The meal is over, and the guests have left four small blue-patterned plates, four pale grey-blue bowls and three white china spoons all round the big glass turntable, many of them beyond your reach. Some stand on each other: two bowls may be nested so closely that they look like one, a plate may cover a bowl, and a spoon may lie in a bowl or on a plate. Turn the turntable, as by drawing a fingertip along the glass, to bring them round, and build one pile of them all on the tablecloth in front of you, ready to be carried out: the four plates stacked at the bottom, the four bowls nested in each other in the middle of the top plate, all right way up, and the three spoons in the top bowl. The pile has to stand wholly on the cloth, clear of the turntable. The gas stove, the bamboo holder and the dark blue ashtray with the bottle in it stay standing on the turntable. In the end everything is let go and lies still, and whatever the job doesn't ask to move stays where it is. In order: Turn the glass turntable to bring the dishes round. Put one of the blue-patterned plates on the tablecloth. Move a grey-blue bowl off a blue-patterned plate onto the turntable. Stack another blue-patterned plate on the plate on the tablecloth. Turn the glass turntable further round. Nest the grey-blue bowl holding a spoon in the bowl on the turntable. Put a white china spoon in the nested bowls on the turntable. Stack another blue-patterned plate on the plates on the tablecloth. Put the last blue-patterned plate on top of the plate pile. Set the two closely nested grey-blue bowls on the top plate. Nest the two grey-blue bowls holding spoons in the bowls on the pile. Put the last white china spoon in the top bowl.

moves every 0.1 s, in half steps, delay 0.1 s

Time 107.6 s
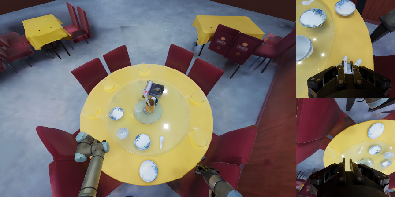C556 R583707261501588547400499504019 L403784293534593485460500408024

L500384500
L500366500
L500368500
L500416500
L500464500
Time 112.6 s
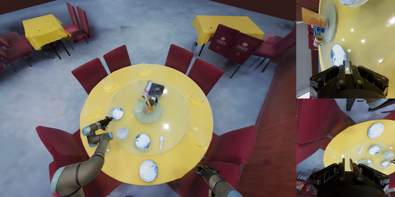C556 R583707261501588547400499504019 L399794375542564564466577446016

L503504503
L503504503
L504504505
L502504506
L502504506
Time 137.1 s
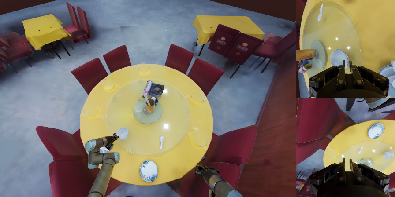C556 R583707261501588547400499504019 L425781321537584540442554439018

hold
hold
hold
L503508503500500500514
L508514504497500499514
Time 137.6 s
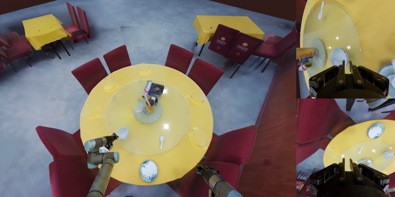C556 R583707261501588547400499504019 L425781322537584540443555439018

L511520507497500499513
L508518505
L509516507
L506512504
L506512504
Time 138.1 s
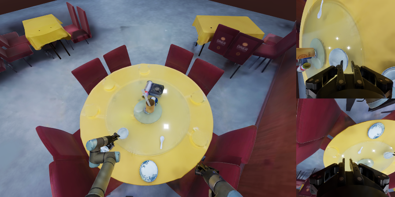C556 R583707261501588547400499504019 L427784323538584539443554438031

L503512503
L504512505
L504510505
L504510505
L504508505
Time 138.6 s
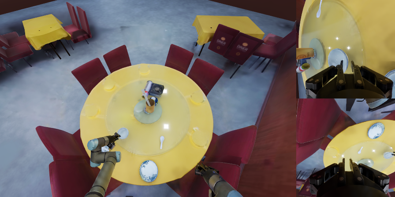C556 R583707261501588547400499504019 L428786323538584539443554438031

L504508505
L503506503
L501506504
L501506504
L501508504
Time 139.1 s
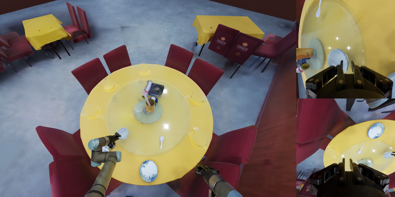C556 R583707261501588547400499504019 L429787324538584539443554438031

L503506503
L501506504
L501506504
L501506504
L501506504
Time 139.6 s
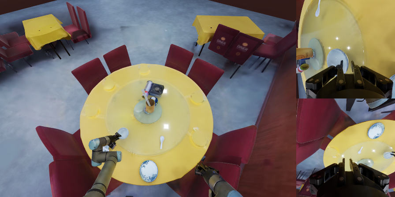C556 R583707261501588547400499504019 L429789325538584539443554438031

L503506503
L501506504
L503504503
hold
hold
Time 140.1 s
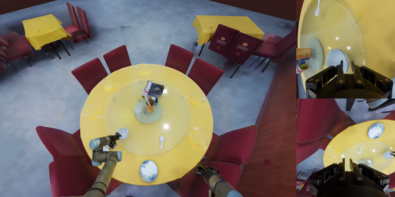C556 R583707261501588547400499504019 L430790325537584539443554438031

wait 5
L498500501500498500468
L498500501500498500468
L500500500500500500469
L501500497500500500485
L501500497500500500488
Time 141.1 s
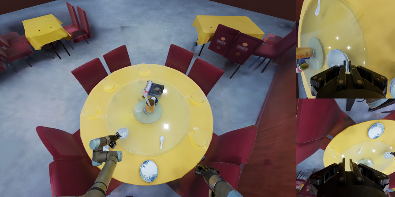C556 R583707261501588547400499504019 L430789325537584540443554438011

L499500498500500500488
L499502498500500500488
hold
L499490498
L499478498
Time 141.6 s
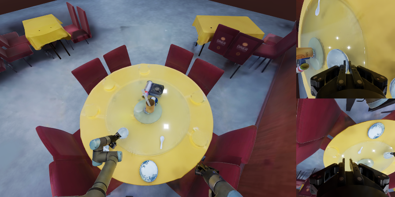C556 R583707261501588547400499504019 L430789325537584540443555438011

L499444498
L500416500
L500432500
L500470500
hold
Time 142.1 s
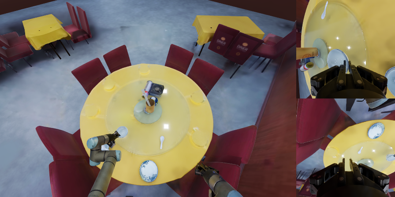C556 R583707261501588547400499504019 L430778325537584540443554438011

hold
L525500487500510500490
L590502448498532501490
L671506386498562501490
L729508323500588500490
L658506368502564499490
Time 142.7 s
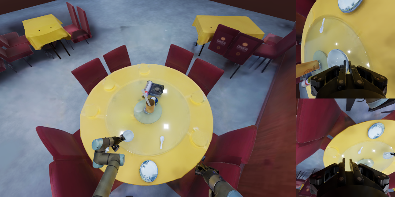C556 R583707261501588547400499504019 L449779313545584529430554453011

L650508341501570497490
L643514309501578496490
L629510327501570496490
L590510344502560493490
L566510359502552493490
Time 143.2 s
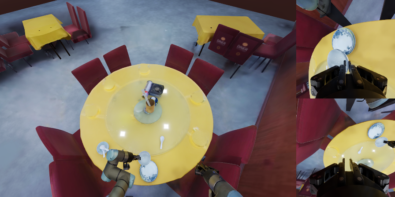C556 R583707261501588547400499504019 L482781275556583500417556498011

L565512351500554494490
L525504433501524497490
L505502483
hold
hold
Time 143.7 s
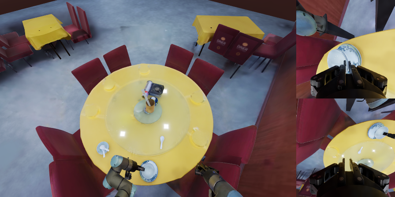C556 R583707261501588547400499504019 L491783256557581487421558518011

hold
L499504498
L499510498
L502514499
L502514499
L502512499
L500510500
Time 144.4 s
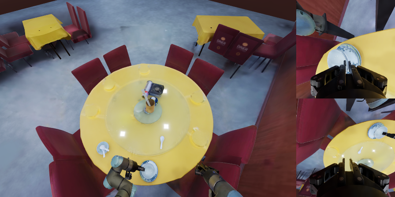C556 R583707261501588547400499504019 L491785256557581487421558518011

L500508500
L500508500
L500508500
L500508500
L500506500
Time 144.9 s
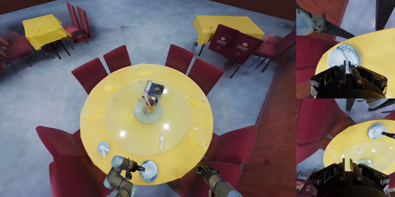C556 R583707261501588547400499504019 L491787256557581487421558518011

L500506500
L500506500
L500506500
L500506500
L500506500
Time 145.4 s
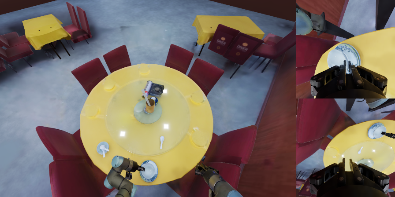C556 R583707261501588547400499504019 L491788256557581487421558518011

L500506500
L502506499
L502506499
L499506498
L499504498
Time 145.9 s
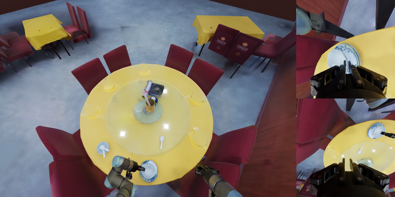C556 R583707261501588547400499504019 L491790256557581487421558518011

L500502500
hold
hold
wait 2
L500498500498500501514
L500498500498500501513
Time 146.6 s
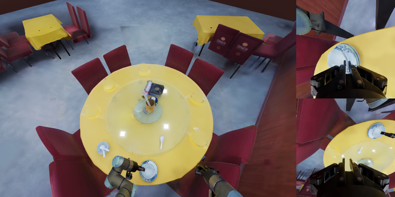C556 R583707261501588547400499504019 L491790256557581487421558518011

L498496501500500500513
L496494501500500500505
L484472504
L474452505
L453420511
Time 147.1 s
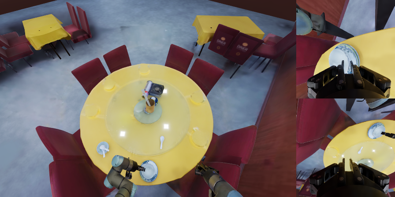C556 R583707261501588547400499504019 L489786256556581486420558518024

L437404514
L426392519
L428392518
L455432510
L480470503
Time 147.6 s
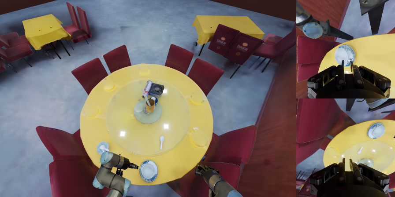C556 R583707261501588547400499504019 L475764260556581487421558518024

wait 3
L492502507500496500500
L467510533500484500500
L427520569501468502500
L383530598501452502500
L341538611501440504500
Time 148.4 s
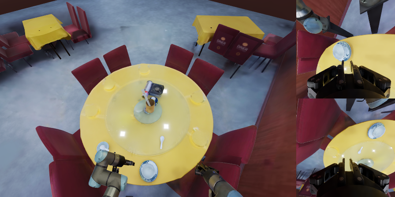C556 R583707261501588547400499504019 L467766267557582494419558508024

L302548611499432504500
L272556598499426504500
L250562574499426503500
L246564544499426503500
L257560516499432503500
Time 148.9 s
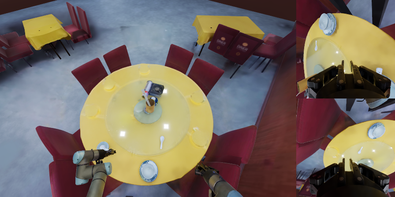C556 R583707261501588547400499504019 L419778288550583524425556464024

L285554495499442503500
L333544485498456501500
L393528486500472500500
L452514492500486500500
L487504498
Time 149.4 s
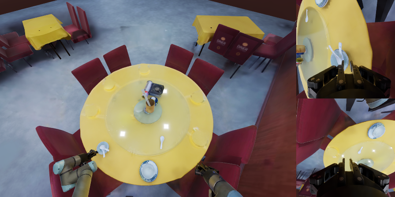C556 R583707261501588547400499504019 L380788287538584539442555439024

hold
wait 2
L504506505500500500508
L507512508500500500508
L510516511500500500507
L510518509
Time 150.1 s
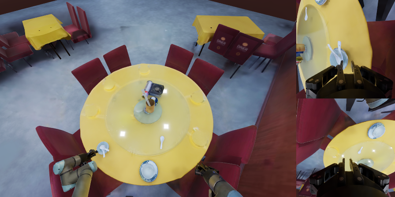C556 R583707261501588547400499504019 L380790288537584540443555439032

L510516509
L507514508
L507512506
L504512505
L505510502
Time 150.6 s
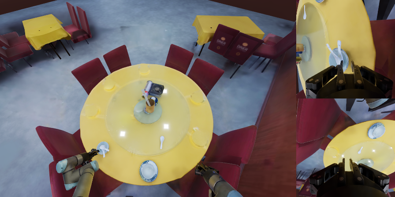C556 R583707261501588547400499504019 L382793290537584540443555439032

L503510503
L505508502
L503508503
L503506503
L503508503
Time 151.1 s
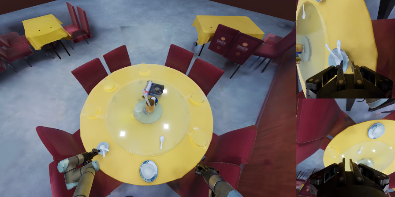C556 R583707261501588547400499504019 L383795291537584540443555439032

L503506503
L503506503
L503506501
L503506501
L503506501
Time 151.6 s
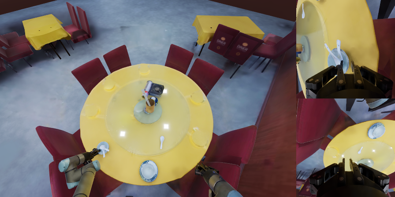C556 R583707261501588547400499504019 L383796291537584540443555439032

L501504504
L503506501
L503506501
L503504503
L501504504
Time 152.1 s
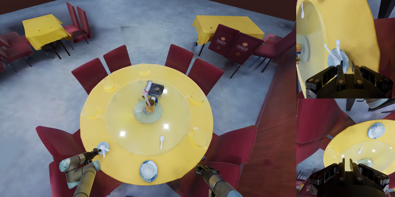C556 R583707261501588547400499504019 L384797292537584540443555439032

L501504502
hold
hold
hold
hold
L500500500500500500468
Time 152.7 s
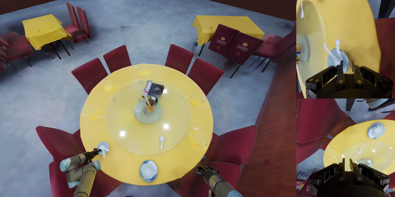C556 R583707261501588547400499504019 L384797292537584540443555439032

L500500500500500500468
L500500500500500500469
L500500500500500500485
L500500500500500500488
L500500500500500500488
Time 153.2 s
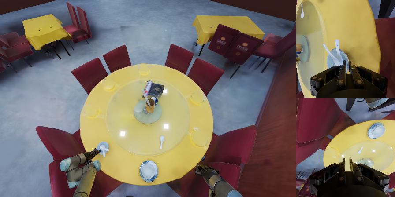C556 R583707261501588547400499504019 L384797292537584540443555439012

L500500500500500500488
hold
L500488500
L500476500
L500442500
L499416503
L499432503
L499468503
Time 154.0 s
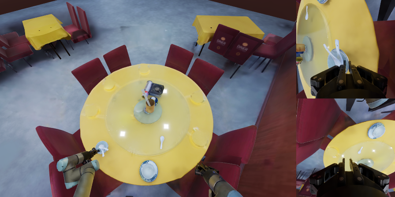C556 R583707261501588547400499504019 L384786292537584540443554438011

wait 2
L514496503500504500490
L550490509500512500490
L605484515501524502490
L660478514501536502490
L703472502500548500490
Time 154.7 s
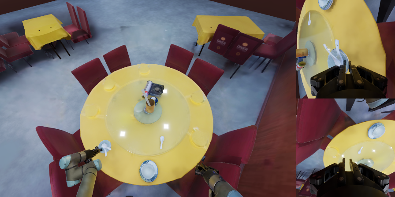C556 R583707261501588547400499504019 L400784294541584535435554446011

L731470486500556500490
L748468461500562500490
L748472433500564500490
L737474407500566500490
L715478389502564499490
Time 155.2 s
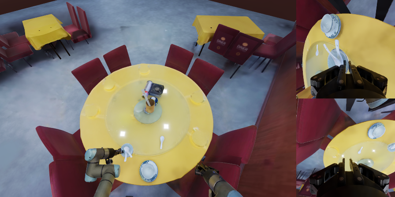C556 R583707261501588547400499504019 L453778284552584511418554481011

L688482380502560499490
L654486380499554498490
L620490390499546498490
L585492412500536500490
L550496444500522500490
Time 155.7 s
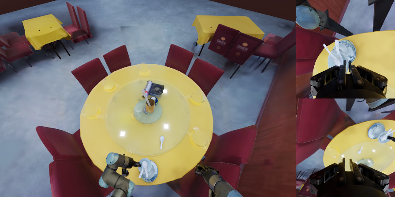C556 R583707261501588547400499504019 L487775259553584490417554515011

L521498475500510500490
L504500494
hold
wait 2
L500506500
L500512500
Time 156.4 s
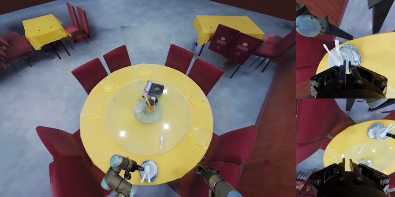C556 R583707261501588547400499504019 L490774256553584488418554519011

L499518498
L499518498
L500516500
L500514500
L500512500
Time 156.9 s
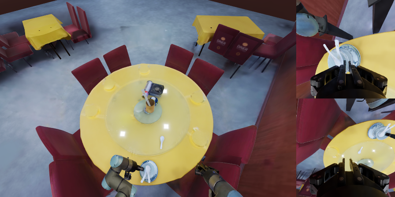C556 R583707261501588547400499504019 L489778256553584488418554519011

L500512500
L502510499
L502508499
L500508500
L500508500
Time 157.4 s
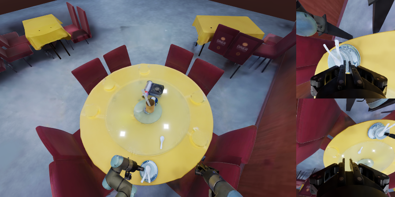C556 R583707261501588547400499504019 L490780256553584488418554519011

L500508500
L500506500
L500506500
L499506498
L499508498
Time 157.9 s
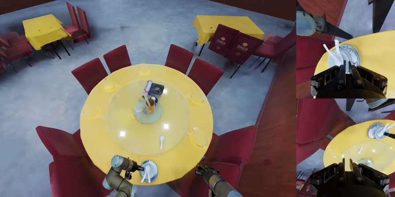C556 R583707261501588547400499504019 L490781256553584488418554519011

L500508500
L500508500
L500506500
L500506500
L500506500
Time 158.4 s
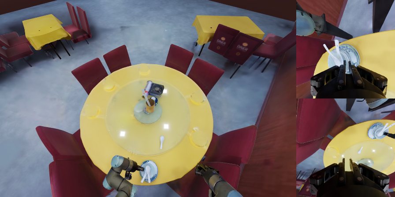C556 R583707261501588547400499504019 L490783256553584488418554519011

L500504500
hold
hold
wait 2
L500500500500500500514
L500500500500500500513
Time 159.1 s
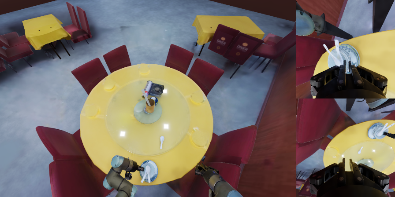C556 R583707261501588547400499504019 L490783256553584488418554519011

L500502500503500514513
L502504499506500528505
L502504499509500537500
L503502501509500537500
L501502502509500537500
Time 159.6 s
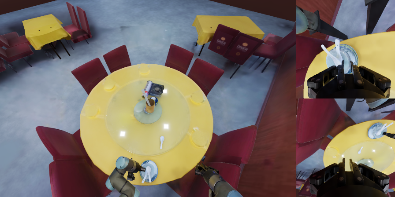C556 R583707261501588547400499504019 L490784256536593492409537521024

L503502501510500539500
L496486501506500523500
L492468503503500509500
L467432508
L445410514
